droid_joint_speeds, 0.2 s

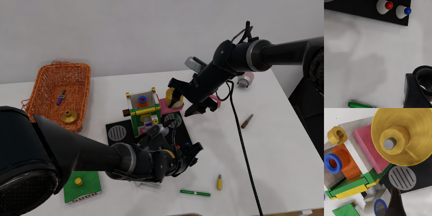R joints 17 120 -77 36 39 10, 402 -100 165, 12 44 -89, -32 -83 -46, 47. L joints -58 129 -65 -43 -11 -34, 273 -101 96, 37 -45 -81, 23 -80 55, 27. Camera 8 -5 695, 60 -7 -80, -11 -99 0

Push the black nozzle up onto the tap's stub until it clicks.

[-0.10, 0.36, -0.30, 0.00, 0.90, 0.36, 0.54, -0.01, 0.19, 0.37, -0.30, -1.03, 1.03, 1.00]
